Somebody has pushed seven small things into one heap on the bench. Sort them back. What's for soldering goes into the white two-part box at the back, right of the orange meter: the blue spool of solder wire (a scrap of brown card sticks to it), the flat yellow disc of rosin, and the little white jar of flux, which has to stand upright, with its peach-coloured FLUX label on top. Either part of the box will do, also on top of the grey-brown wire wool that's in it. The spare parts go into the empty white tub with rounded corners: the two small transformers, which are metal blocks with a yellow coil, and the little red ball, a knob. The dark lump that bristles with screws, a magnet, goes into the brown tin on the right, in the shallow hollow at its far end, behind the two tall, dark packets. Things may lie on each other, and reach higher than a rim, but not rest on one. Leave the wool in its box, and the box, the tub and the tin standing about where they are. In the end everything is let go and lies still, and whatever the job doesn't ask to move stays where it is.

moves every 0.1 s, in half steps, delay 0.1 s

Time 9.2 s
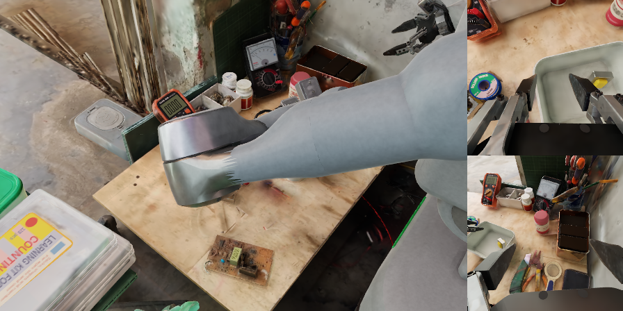C548 R594654482428560535542497591102e708602387 L523694435472580553589500546046e488600333

L409472446504494502500e488474390
L411476446504494500500
L411474448506494501500
L407472448506494503500
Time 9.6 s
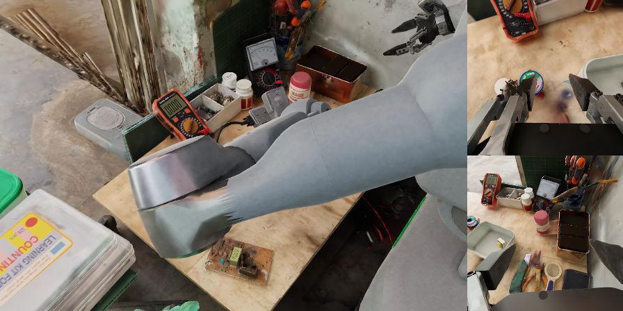C548 R594654482428560535542497591102e708602387 L504690424469578554587500550046e485593312

L407474446504494502500e510466407
L407472448504492502500e518472409
L405474447504492502500
L407474448504494502500
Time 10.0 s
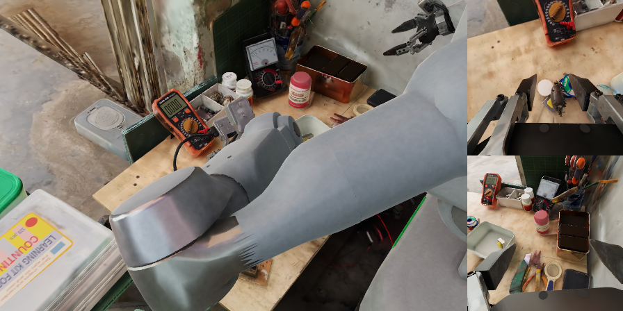C548 R594654482428560535542497591102e708602387 L485685412466577554584500554046e487585295

L399472447504492502500
L407474452504492502500
L416476457504494504500e526484448
L437482469504496504500e520492462
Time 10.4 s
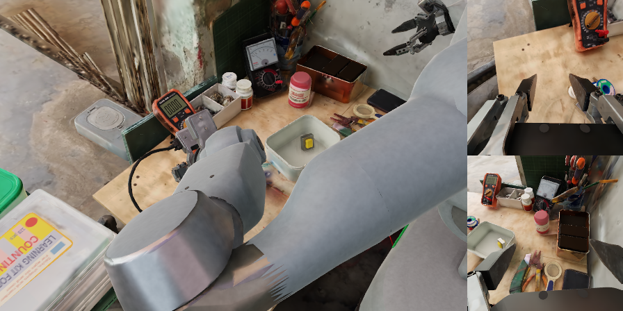C548 R594654482428560535542497591102e708602387 L469681402463575554582500557046e491579284

L454488475
L479494490
L488494499
L497494506
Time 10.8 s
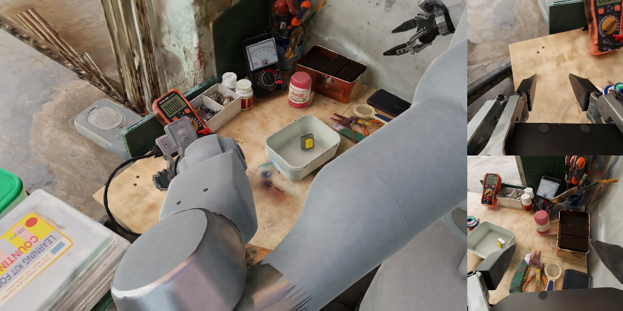C548 R594654482428560535542497591102e708602387 L462680398461574554581500559046e493577279

L497494506
L499494506
L500496504
hold
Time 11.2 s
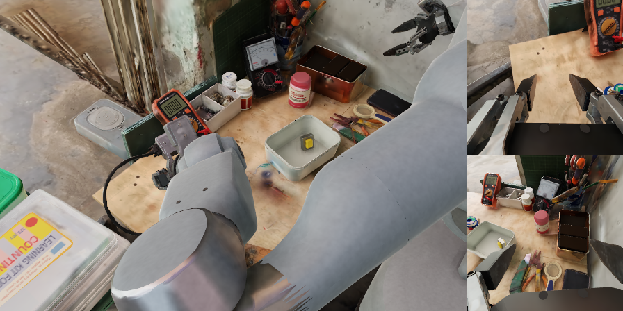C548 R594654482428560535542497591102e707602388 L461680398461574554581500559046e493577279

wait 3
R496504498e498504502
R483516494500496502500e492518503
R459532486502492504500e481536508
R436544477501488506500e470554513
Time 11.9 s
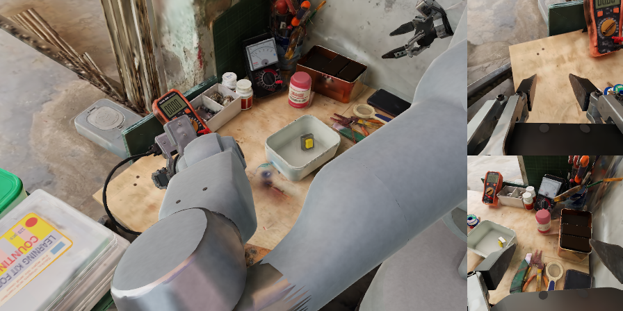C548 R591658480427560534539496592102e705606389 L461679398461574554581500558046e493577279

R412554462501482506500e462568520
R387560448503474508500e451578527
R363560427505468511500e440584532
R345558409507462509500e432586537
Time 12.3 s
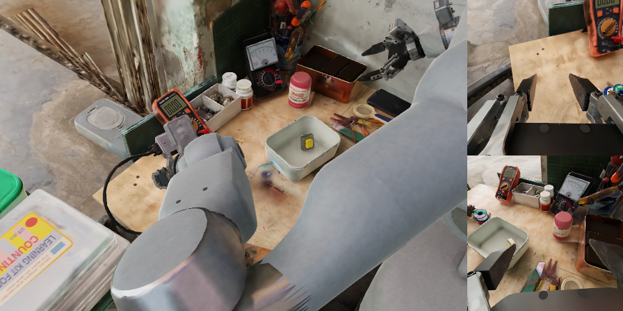C548 R571671470420556522523494597102e697619393 L461679398461574554581500558046e493577279

R333548387511456507500e425584544
R329536373515452508500e418578548
R334528359519448508500e414572551
R347520355523446509500e412564553
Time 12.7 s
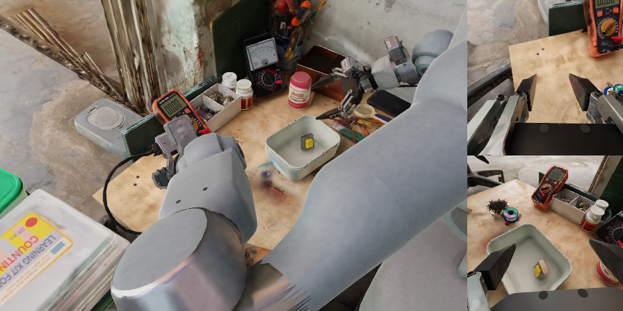C548 R539680445415552501489482598102e682634402 L461679398461574554581500558046e493577279

R365514357525446507500e414554553
R386510365525448507500e418544551
R408506381526454505500e427534546
R432508402524464505500e440524538
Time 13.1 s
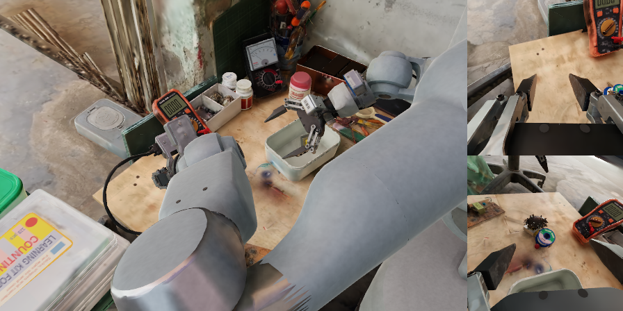C548 R516684418417552479457463583102e667642411 L461679398461574554581500558046e493577279

R452502426518472504500e455516529
R472502457510484501500e470510519
R485498486504494502500e485504508
R494498497
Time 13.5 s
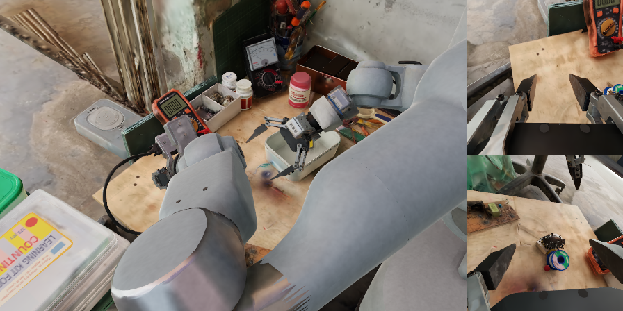C548 R510684408419552473447456573102e661645415 L461679398461574554581500558046e493577279

R496498502
R496496504
R496496502
R496496502
R496498502
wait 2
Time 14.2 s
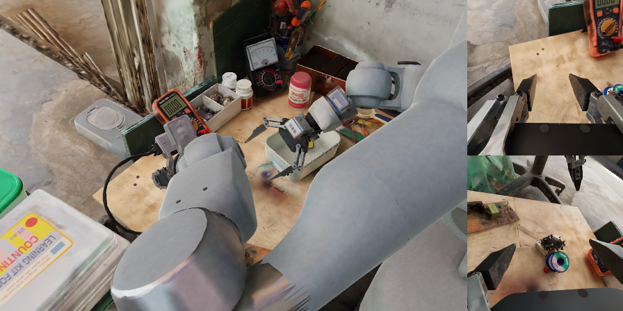C548 R510684408419552473448456573102e659646415 L461679398461574554581500558046e493577279

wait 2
R485512506483496494488
R472524513463494490488
R456538533453494487491
R450550535448492482500e402508566
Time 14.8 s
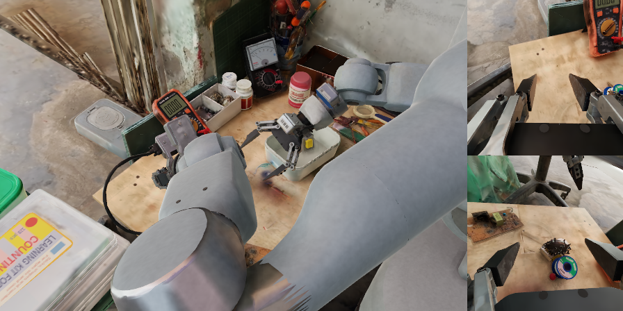C548 R505688408424548457442477578091e650647419 L461679398461574554581500558046e493577279

R447564524467496488500e417502559
R453580511489498493500
R471566485494498495500
R481544490
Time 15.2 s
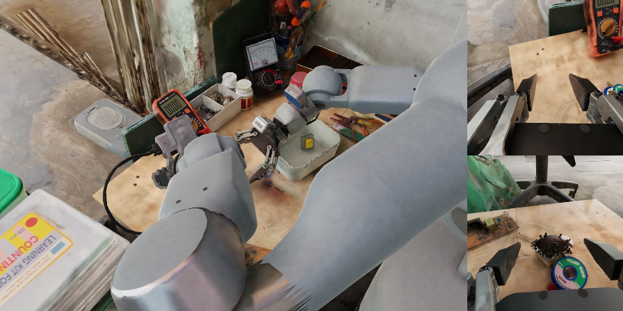C548 R496699411427544448439492579090e637648426 L461679398461574554581500558046e493577279

R490526495e491494527
R494516495e498492534
R500510500500500498460
R502504498500500498460
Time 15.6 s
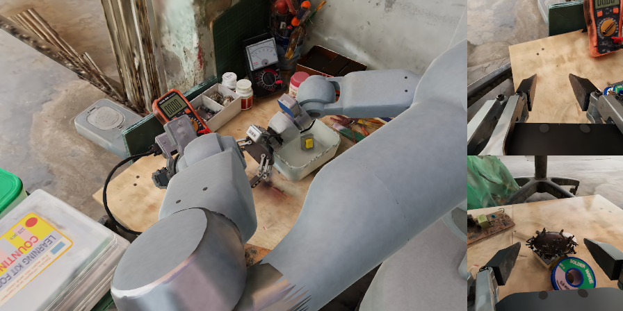C548 R494703409427544448439493579080e634647429 L461679398461574554581500558046e493577279

R502502502500500500460
R502500500500500500460
R502500502500500500460
R502500502500500500460
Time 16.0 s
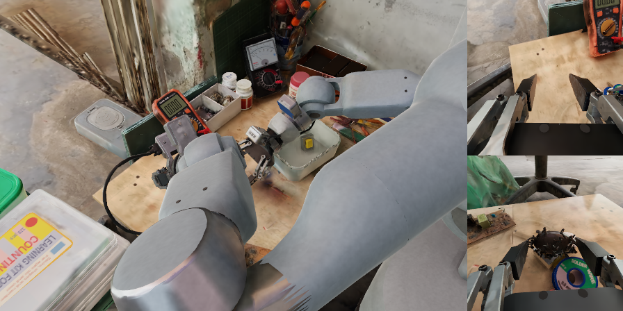C548 R494704409427545448439493579068e634647430 L461679398461574554581500558046e493577279

R505472507
R511444513
R512442517
R520462516e527490529
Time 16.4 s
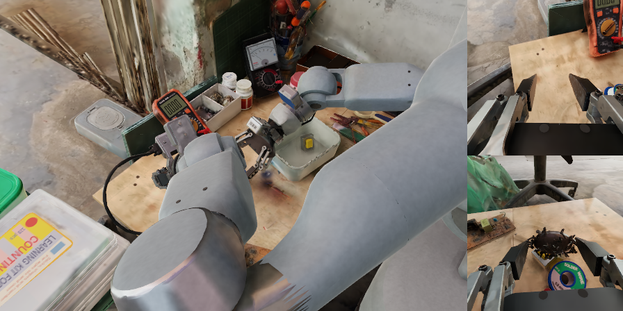C548 R495695412427545448439492579068e636647432 L461679398461574554581500558046e493577279

R519488508e522492522
R510500499
R501498492
R500498496
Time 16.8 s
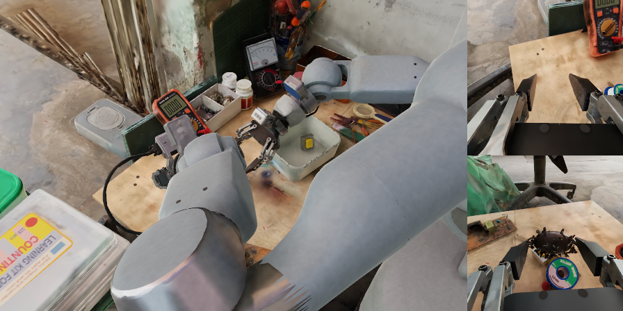C548 R497694414427545448439493579068e639646435 L461679398461574554581500558046e493577279

R500498496
R500498496
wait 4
R498498502498502500490e502500496
R490490517498510502490e507502491
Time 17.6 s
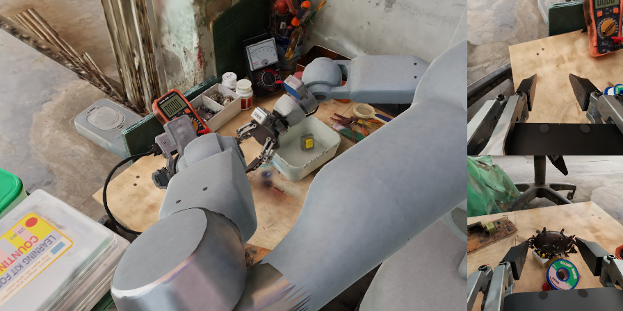C548 R497693413427544448440493579068e639646434 L461679398461574554581500558046e493577279

R480478540495522506490e514504483
R473466559493534509490e521506476
R475460582491542509490e526506469
R485456603491548509490e528506463
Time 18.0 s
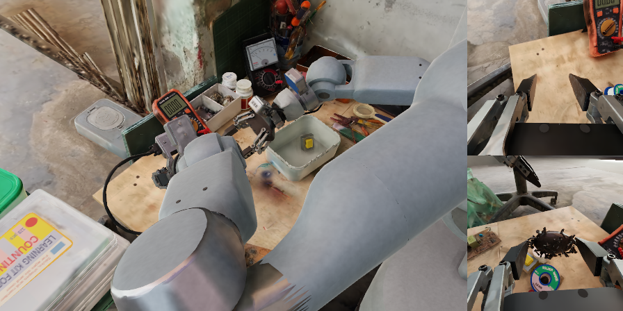C548 R491687425415538464459495591068e642647430 L461679398461574554581500558046e493577279

R496454628491556509490e533506459
R516460647489562507490e535504454
R541468661488566503490e538502450
R570476671490568501490e540500448
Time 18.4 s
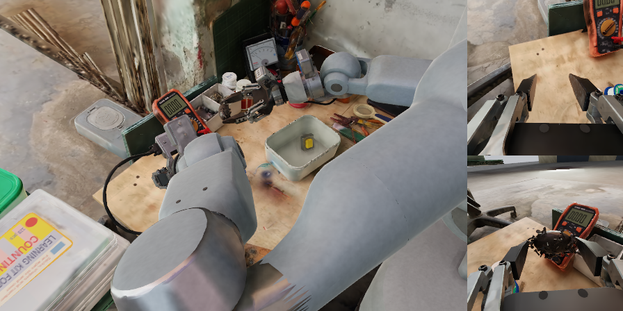C548 R493679455406533503503501600068e649647421 L461679398461574554581500558046e493577279

R598484672492568499490e542496448
R625496664490568495490e542494446
R646502653491566493490e540492448
R660504636493564491490e540490450
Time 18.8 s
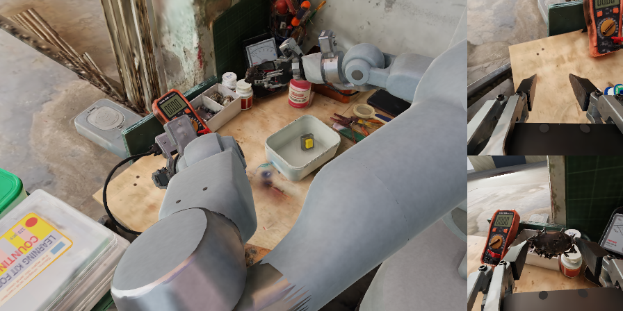C548 R517677490419537545551507586068e656646411 L461679398461574554581500558046e493577279

R670508617493560487490e537488452
R669508595495554487490e533488455
R661504576497548488490e530486461
R647506554495540487490e528488467
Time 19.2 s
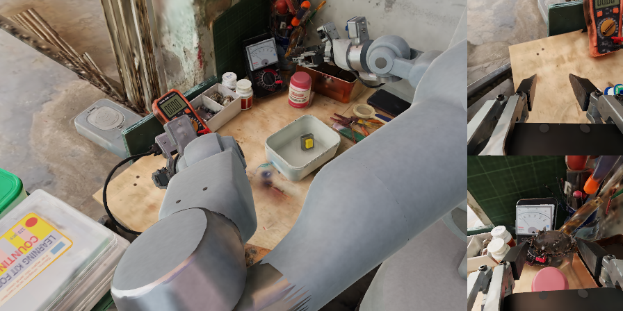C548 R551679511447546571581504558068e663644403 L461679398461574554581500558046e493577279

R622502539497532490490e521488472
R592498526499524492490e516492480
R555498514499512494490e509494487
R521498506e505498494
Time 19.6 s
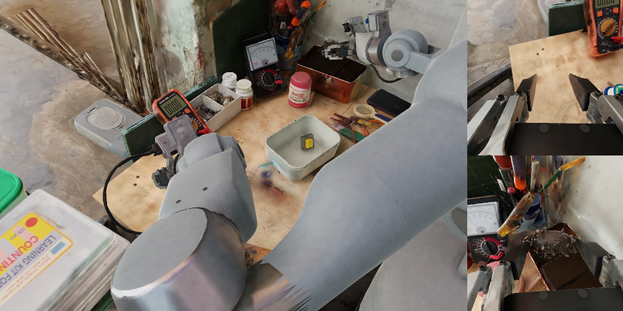C548 R569679516463550578590500543068e666643398 L461679398461574554581500558046e493577279

R508498503
hold
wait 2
R489522525498494498490
R475542548494486495490
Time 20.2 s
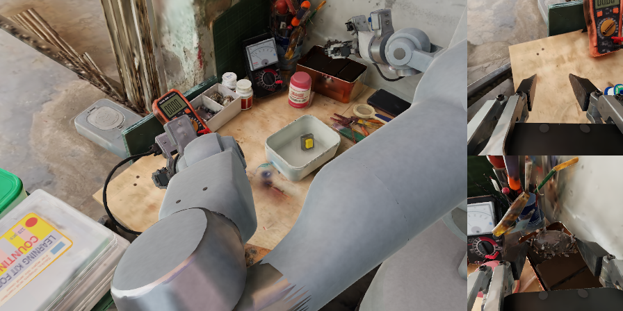C548 R569681517461551577589500545068e667642402 L461679398461574554581500558046e493577279

R474548558494488495490e509500600
R476546554496490498490e510494596
R483544530498494498490
R488536515
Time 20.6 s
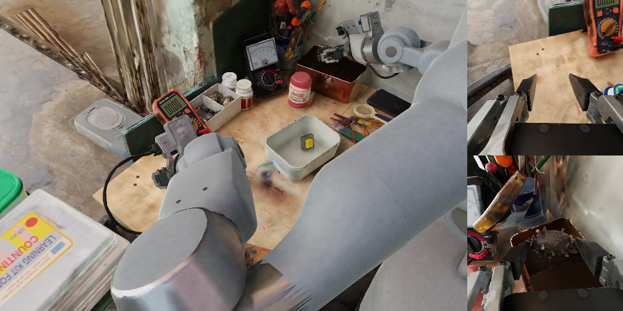C548 R566692526458555572586499551068e668642414 L461679398461574554581500558046e493577279

R489520507e502496522
R491510505e507494525
R493496509502498500514
R491494507502498500514
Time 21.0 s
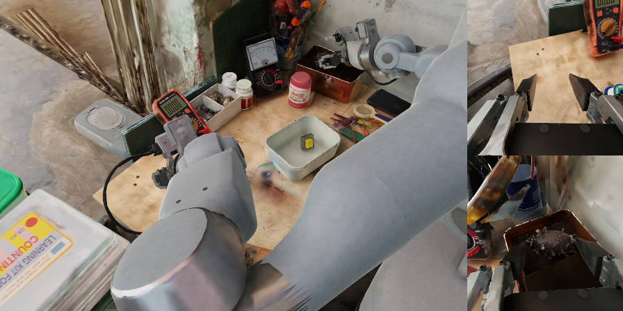C548 R566696526458555572586499551069e669641417 L461679398461574554581500558046e493577279

R493494507502500500512
R493494505
R493494505
R493494505
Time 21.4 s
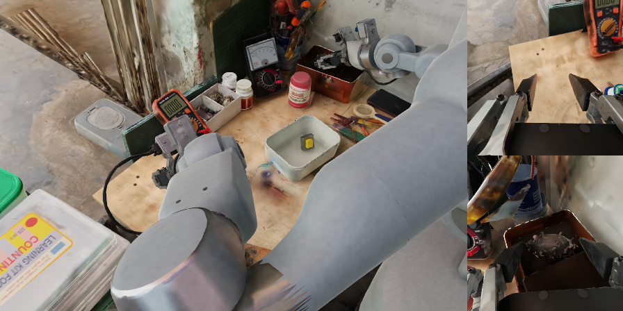C548 R565695526457555572586499551081e669641417 L461679398461574554581500558046e493577279

R496496504
hold
hold
hold
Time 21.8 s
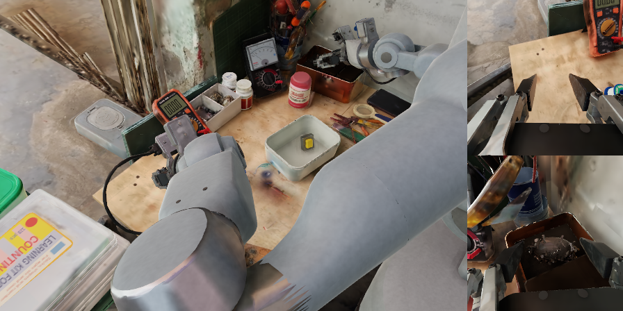C548 R565695526457555572586499551081e669641417 L461679398461574554581500558046e493577279

hold
R502476496
R505452492502502500500
R515434475508508505500
R527440455511514507500
R531454441513516507500e534486445
